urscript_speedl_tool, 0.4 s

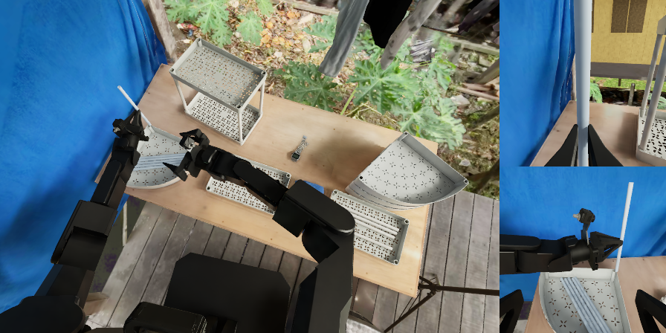R -226 758 323, -89 22 39, 40 0 92, 98. L -401 856 505, 13 -4 99, 99 0 -13, 8. Camera 1026, -1 94 34, 100 1 0

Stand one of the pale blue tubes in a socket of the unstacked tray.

speedl(in_tool([0.000, 0.000, 0.000, 0.00, 0.00, 0.00]), a=5) # right
rq_move(1) # right
speedl(in_tool([-0.012, -0.003, -0.005, -0.01, -0.07, 0.01]), a=5) # left
rq_move(255) # left
